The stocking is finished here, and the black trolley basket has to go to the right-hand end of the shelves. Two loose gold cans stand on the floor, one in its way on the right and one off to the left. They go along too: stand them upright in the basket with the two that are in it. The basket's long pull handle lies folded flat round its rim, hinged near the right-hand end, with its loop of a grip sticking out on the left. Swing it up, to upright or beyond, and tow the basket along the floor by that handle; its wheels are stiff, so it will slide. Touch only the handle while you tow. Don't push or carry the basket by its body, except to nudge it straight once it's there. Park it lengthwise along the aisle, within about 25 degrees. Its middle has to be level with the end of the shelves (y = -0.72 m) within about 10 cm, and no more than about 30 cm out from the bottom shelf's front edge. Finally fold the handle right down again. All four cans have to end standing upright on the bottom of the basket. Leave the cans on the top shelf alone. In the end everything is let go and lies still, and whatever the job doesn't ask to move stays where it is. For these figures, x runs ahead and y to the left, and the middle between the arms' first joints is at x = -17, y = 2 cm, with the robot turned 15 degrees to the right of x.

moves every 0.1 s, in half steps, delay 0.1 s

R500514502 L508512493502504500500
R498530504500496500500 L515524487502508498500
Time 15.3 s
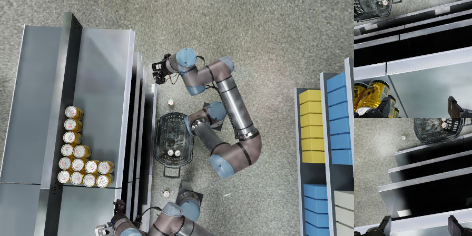C581 R474795359454588512472499404087 L424794186452587512474499403088

R499572512498492500500 L538558469504518496500
R497610520496486502500 L559588454507528491500
R496656528496480502500 L581626436509538489500
R496690532494476502500 L599652423511544489500
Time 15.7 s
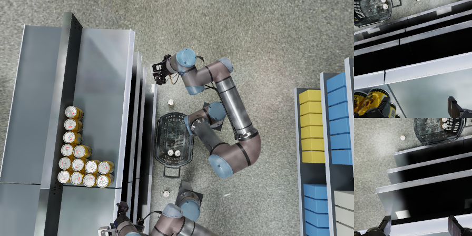C581 R474800360454588511474498403087 L426798184453587515470501405088

R495714536494474502500 L600678418511548491500
R495730538492472503500 L596694417512548493500
R497736538492472503500 L578708420512548497500
R497740538492472503500 L564716421512548499500
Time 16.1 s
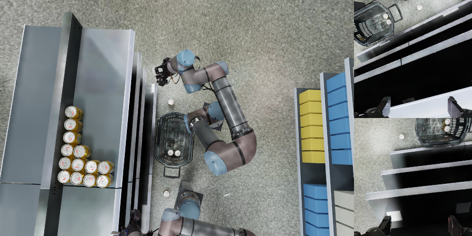C581 R473827365452588503485496401087 L439820173463589528451507413088

R497740536492472503500 L547724424512548501500
R497740536494472502500 L537728425512550501500
R497740534494472502500 L531732426512550501500
R499740534494472500500 L528732424512550501500
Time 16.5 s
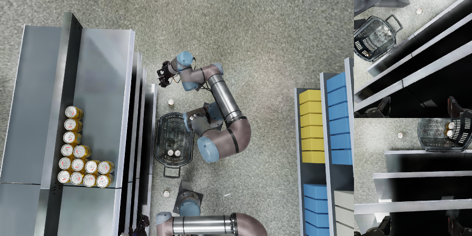C581 R472855370451587495497493400087 L444847164471587539434511426088

R498740532494472500500 L530732424512548503500
R500740530494474500500 L532732423512548503500
R502742528494476502500 L539732427512544503500
R504742526496478502500 L543734429512542503500
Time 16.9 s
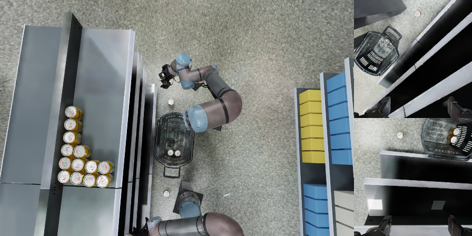C581 R472884375452587487509490401087 L447875154479585548420514442088

R506744522496482504500 L549736436510536505500
R507744520498484506500 L554736444508532505500
R509744515500488506500 L559738454507524508500
R511744513500490506500 L563738461505518510500
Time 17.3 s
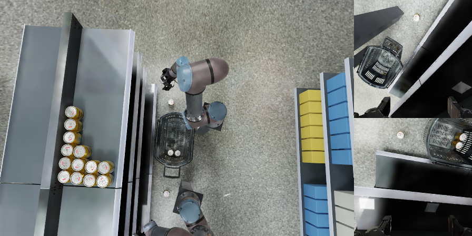C581 R472910378452586482516489402087 L451899147486583554412514454088

R511744513503492508500 L570736469503512512500
R513744511503494508500 L574736474503508512500
R513744509503494508500 L579736478503504514500
R513744509503496508500 L579734482503502516500
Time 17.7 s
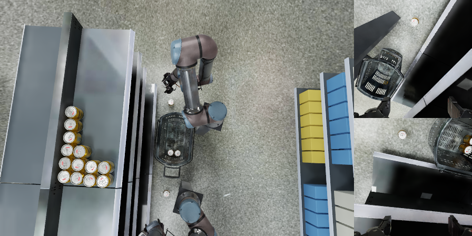C581 R474942380451585481521490403087 L460931141486581557408511462088

R515746507503496508500 L579736486503502516500
R515746507503496508500 L577736490501500516500
R515746507503496508500 L572738497501502516500
R515746507503496508500 L566740503501504514500
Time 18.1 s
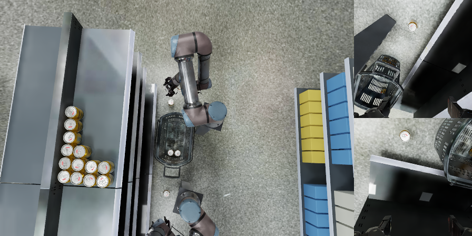C581 R475971382448583481523492403087 L468959139482580558407506463088

R515746507503496508500 L559742512499506514500
R513744507503498508500 L553744518499508512500
R513744509505498508500 L544744527499510510500
R513744509505498508500 L538744531497512508500
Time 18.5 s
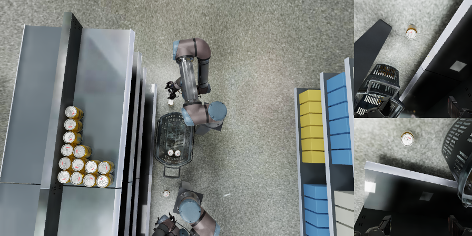C581 R477999383446582481525493403087 L475988139478579558406500465088

R515744509505498508500 L531744538496514506500
R515744507503498508500 L525746540496516506500
R515744507503498508500 L519746545494520504500
R515744507503496510500 L515746545494522504500
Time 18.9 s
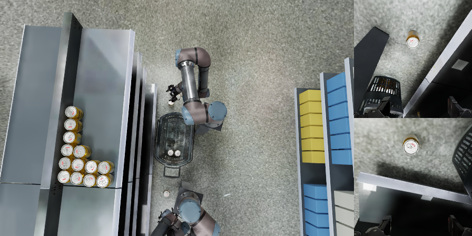C581 R478999385444581482526496403087 L479999143479579558405497470088

R515744509503496510500 L510744547492526503500
R515742509503496510500 L506744550492528501500
R515728509503498510500 L498742554490532497500
R513712507503498508500 L492740559490536495500
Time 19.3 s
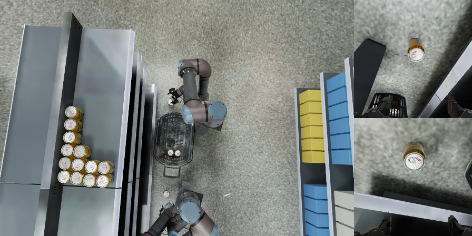C581 R480999386441579482527498404087 L480999148484580558402495480088

R510668505502500506500 L483722565487542493500
R506630502 L475706570485546491500
R504584500 L475660562487542493500
R502550500 L476620554487536493500
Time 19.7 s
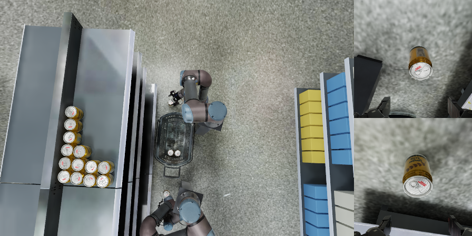C581 R481999387439577482528500404087 L478999156496583555400497496088

R502526498 L483576537492526495500
R502512498 L490544523494516496500
R500506498 L495524512498508498500
L498512506
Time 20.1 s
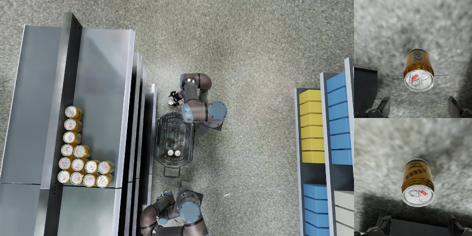C581 R481999387439577482528500404087 L475999161504585552400500509088

L500506504
hold
hold
hold
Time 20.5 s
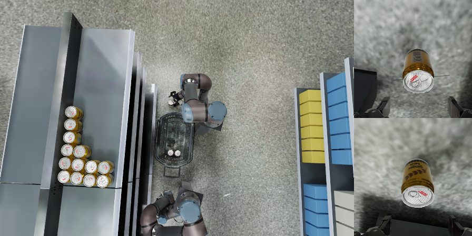C581 R481999387439577482528500404087 L475999161505585552400500510088

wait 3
R504516504 L498516498
R509532507 L498532496
R511564509 L498564494
R511592509 L498592494
R508592505 L498592496
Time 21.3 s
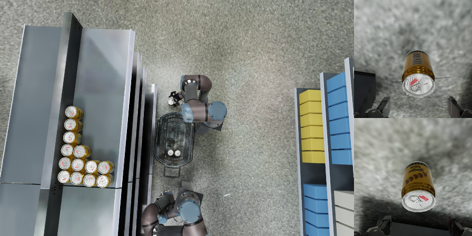C581 R482999388438577482528500404087 L475999161505585552400500510088

R506582504 L498582496
R504556502 L500556498
R502536500 L500534498
R502520500 L500518498
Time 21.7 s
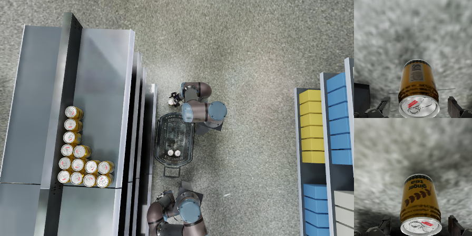C581 R483999388438577482528500404087 L475999161505585552400500510088

R502510500 L500510498
R502504500 L500506498
hold
hold
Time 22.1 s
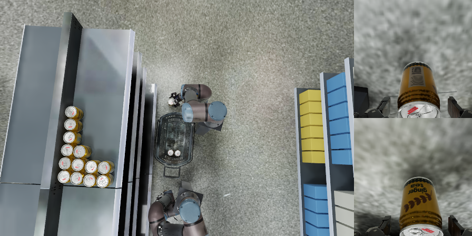C581 R483999388438577482528500404087 L475999161505585552400500510088

hold
hold
hold
R500500500500500502460 L500498500500500500460
R500500500500500502460 L500498502500500500460
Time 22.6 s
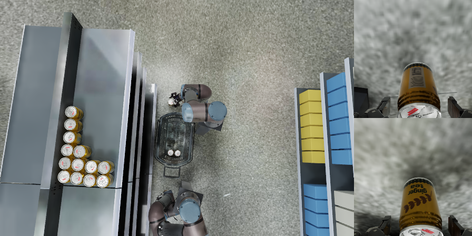C581 R483999388439577482528500404087 L475999161505585552400500510088

R498500500500500502460 L500496500500500500460
R498498500
R498490500500500500460 L498484500500500500460
R498482500500500500460 L498470500500500500460
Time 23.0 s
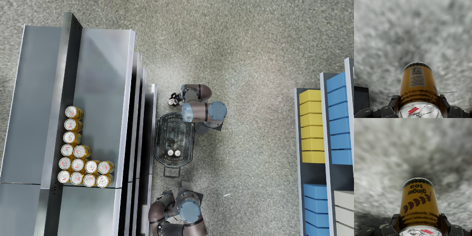C581 R483999388438577482528500404065 L475999161505585552400500510065

R498450504500502500460 L505450490500500500460
R499420512500504500460 L512434479500500500460
R498370522500518500490 L538434447500494500490
R494328531500528500490 L564442421500488500490
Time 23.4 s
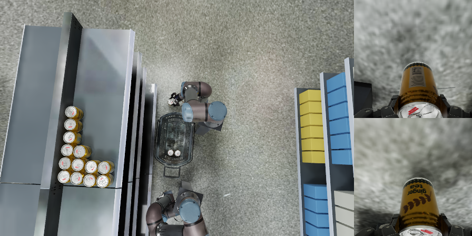C581 R483999388438576482527500404065 L475999160505585552400500510065

R490296529500544500490 L599452404500478500490
R484276523500554500490 L629460398500468500490
R479278512500564500490 L654468408500458500490
R474284500500572500490 L671472421500450500490
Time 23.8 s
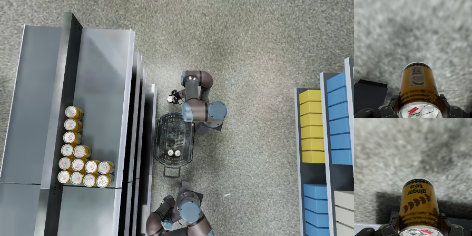C581 R482999391436576491515500401065 L483999151502586552400500504065

R471300490500574500490 L682478440500442500490
R471314482500576500490 L689482456500436500490
R472328476500576500490 L693488474500430500490
R472338474502576500490 L696492490500426500490
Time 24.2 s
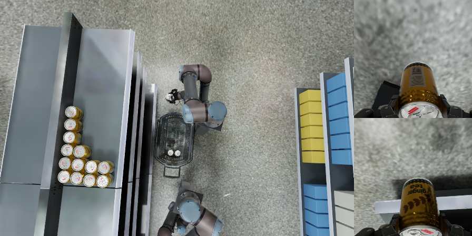C581 R479999390437577512481500402065 L507999140489586550402500479065

R476346468502578502490 L694498516500422500490
R477350464502578502490 L691500538500418500490
R483352457502580502490 L676504575500414500490
R486354451502580502490 L660506604500412500490
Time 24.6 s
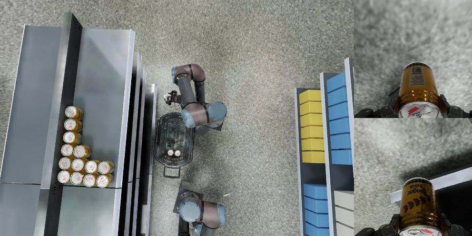C581 R476999386445578531451500413065 L530999140474586544414500449065

R497356438502582502490 L634506634500412500490
R505356429502582504490 L612506656500412500490
R516362415502582504490 L589508674500414502490
R525366406504580504490 L572508687502416502490
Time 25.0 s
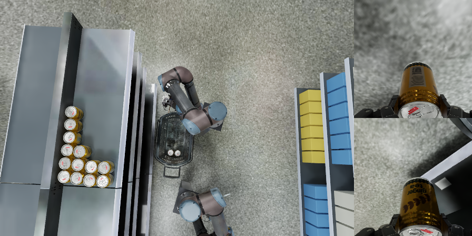C581 R475999379459578547425500434065 L548999154460586531438500421065

R535382397504576502490 L558508692500420502490
R542396391504574502490 L549508695500420502490
R546418386504568502490 L544508693500422500490
R550434384504566502490 L542508693500422500490
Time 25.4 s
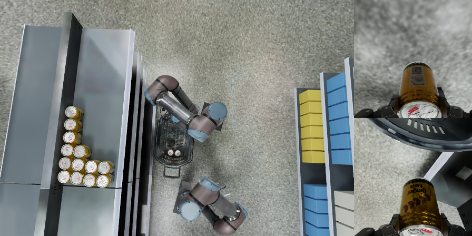C581 R479999366476578558408500461065 L556999176451585516468500405065

R550456386504560502490 L542508693500422500490
R550470386504558502490 L541508696500424500490
R550486386504554500490 L538508690500426500490
R550498386504554500490 L538508682500430500490
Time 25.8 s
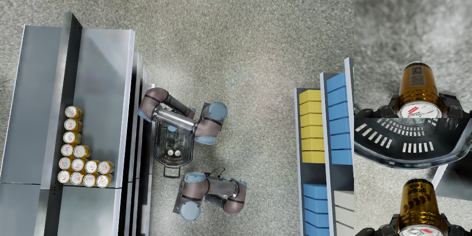C581 R485999352492578562401500486065 L562999199448586500500500400065

R552508384504552500490 L529506650500442500490
R553516382504552500490 L523504621500454500490
R555524376504554500490 L516502581500470500490
R559532371504556500490 L510502549500482500490
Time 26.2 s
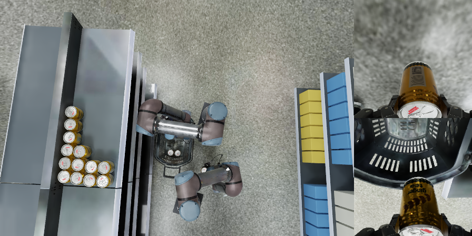C581 R491999338506578563400501509065 L566999217450585487526500403065

R559536371504556500490 L506502528500490500490
R555538372502554502490 L505502514
R546532392502546502490 L502502506
R536526413502536502490 L502500504
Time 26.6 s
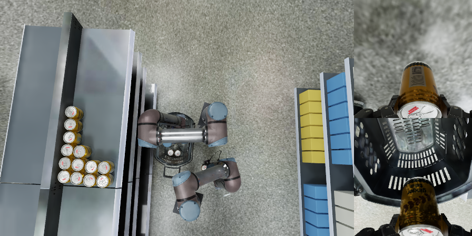C581 R497999324519577561404501529065 L566999222451585484531500405065

R524516442502524502490
R511508465502514502490
R505502482502508502490
R499500492
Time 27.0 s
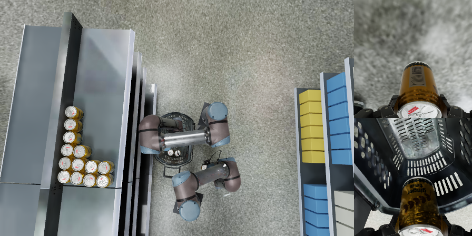C581 R502999314528577558409501542065 L566999222451585483532500405065

R498498496
R496498498
R496498498
R496498498
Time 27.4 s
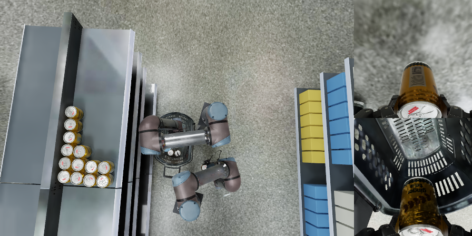C581 R502999314528577558410500544065 L567999222451585483532500405065

hold
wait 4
R500516502 L500516500
R500532502 L500530500
R502578502 L500548500
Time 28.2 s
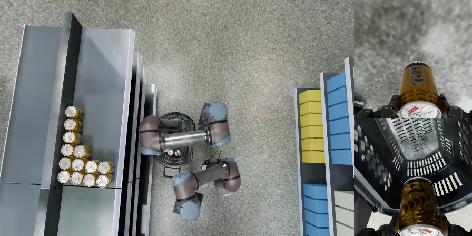C581 R501999313528577558410499544065 L567999222451586484532500405065

R506620502 L496562498
R506666502 L496562498
R506702504 L496558498
R506726504 L496542498
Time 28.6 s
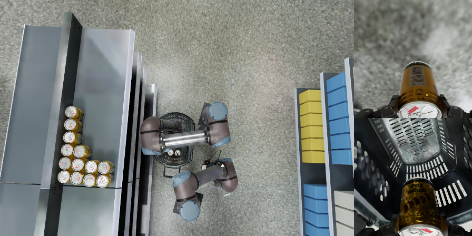C581 R501999313527577558410499543065 L567999222451586484531500405065

R508740503 L496526498
R508746503 L496516498
R510748503 L496508498
R510744503 L496504498
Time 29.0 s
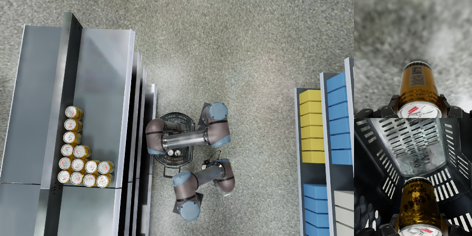C581 R501999314527577558410499543065 L567999222451586484531500405065

R510740503 L496502498
R510706503
R510674501
R508628501
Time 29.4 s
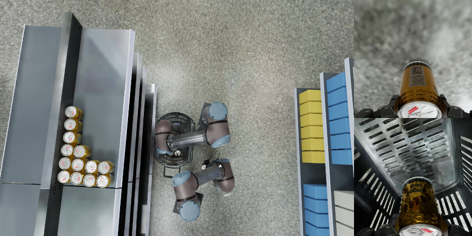C581 R501999314527577558410499543065 L567999222451585484532500405065

R508590501
R508556501
R508532501
R508518501
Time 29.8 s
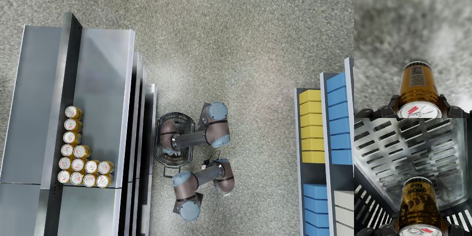C581 R501999314527577558410499543065 L567999222451585483532500405065

R508510501
R506506502
R506504502
R506502502
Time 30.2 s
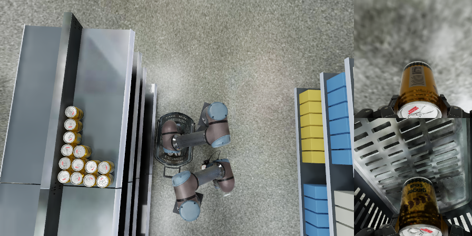C581 R501999314527577558410499543065 L566999222451585483532500405065

R504500502
hold
hold
hold
R500498500500500500523 L502500502500500500523
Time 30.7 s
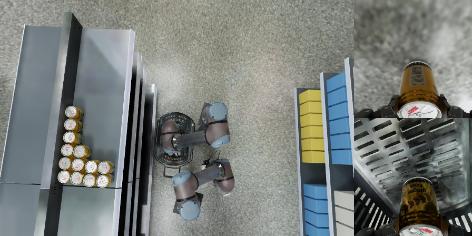C581 R502999314528577558410500544065 L566999222451585483532500405065

R500498498500500500523 L502500502500500500523
R498498498500500500523 L502500502500500500523
R498498498500500500523 L502500502500500500523
R496488498500500500517 L502488502500500500522
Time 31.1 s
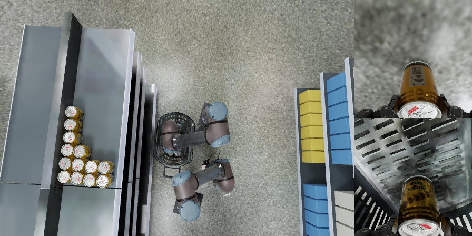C581 R502999314528576558410500544078 L566999222451585483532500405073

R496478498 L500476500500500500507
R498466496 L498446500
R498456496498498500500 L496420498
R495442488496494500500 L493424484500506500500
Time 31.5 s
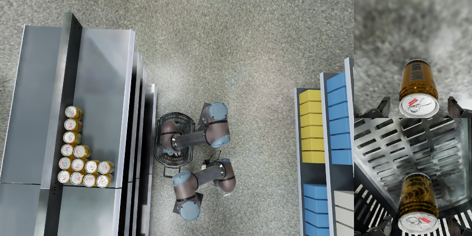C581 R502999314528576558410500544087 L567999222451585483531500405088

R495432482496490502500 L490436473500512500500
R494418474494484502500 L479460433500526502500
R494410468492482503500 L469480400500538504500
R493398462490478505500 L455480359500554504500
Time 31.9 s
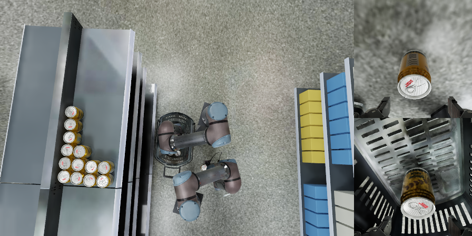C581 R501999312526577558409500540087 L566999219450585486527500404088

R493392456490474505500 L445476330500566506500
R495386454490474505500 L432464311500572506500
R497382454490472503500 L427454305501576508500
R499380454490474503500 L426448307500576506500
